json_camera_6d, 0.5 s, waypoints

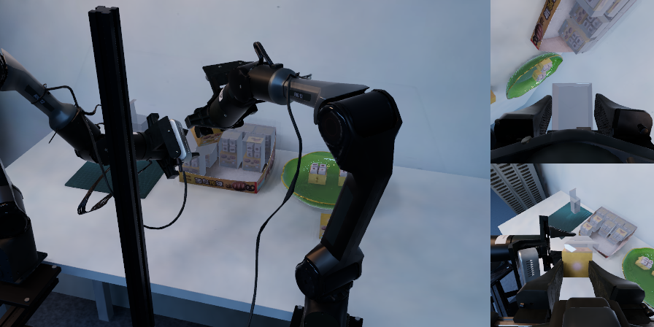R -71 -71 1177, -38 32 87, 86 -23 46, 39. L -121 -40 1258, 70 -4 72, -34 -90 28, 47. Camera 803, 0 -86 -52
{"right": {"position": [-0.071, -0.071, 1.177], "rotation": [-0.344, -0.920, 0.189, 0.860, -0.228, 0.456], "gripper": 0.039}, "left": {"position": [-0.121, -0.040, 1.258], "rotation": [-0.629, 0.442, 0.639, -0.343, -0.896, 0.281], "gripper": 0.047}}

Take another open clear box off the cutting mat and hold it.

{"right": {"position": [-0.073, -0.079, 1.189], "rotation": [-0.333, -0.926, 0.178, 0.865, -0.224, 0.450], "gripper": 0.029}, "left": {"position": [-0.121, -0.040, 1.258], "rotation": [-0.629, 0.446, 0.637, -0.346, -0.894, 0.284], "gripper": 0.037}}
